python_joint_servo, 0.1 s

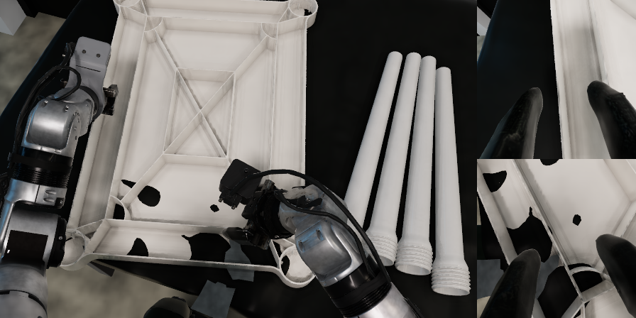R joints -51 -22 45 -2 9 53 55, 273 35 85, 2 60 -80, 100 -4 0, 45. L joints -41 41 4 23 -16 67 2, 395 329 90, 64 31 -71, 24 -95 -20, 35. Camera 89 -38 714, 39 15 -91, 35 -94 0
right.servo_j([-0.884, -0.384, 0.778, -0.030, 0.162, 0.924, 0.962])
right.gripper.move(0.045)
left.servo_j([-0.722, 0.707, 0.070, 0.398, -0.277, 1.175, 0.033])
left.gripper.move(0.035)

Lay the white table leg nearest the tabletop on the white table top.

right.servo_j([-0.834, -0.432, 0.673, -0.009, 0.183, 0.899, 0.934])
left.servo_j([-0.722, 0.707, 0.071, 0.397, -0.278, 1.176, 0.034])
left.gripper.move(0.036)
